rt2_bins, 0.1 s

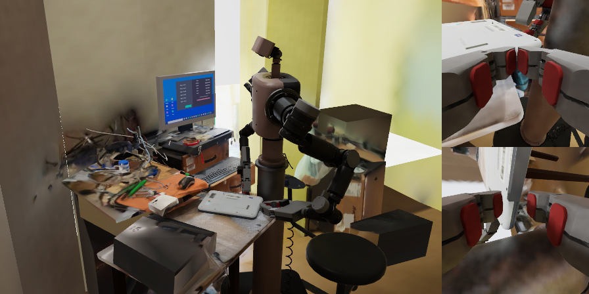R 125 21 21, 9 88 -47, -4 -46 -89, 44. L 71 153 20, 50 -81 -30, -85 -53 0, 16. Camera 440 1775 919, -10 -93 -34, -99 10 0

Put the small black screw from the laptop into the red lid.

0 128 128 128 128 128 128 145 131 127 127 127 127 131 216
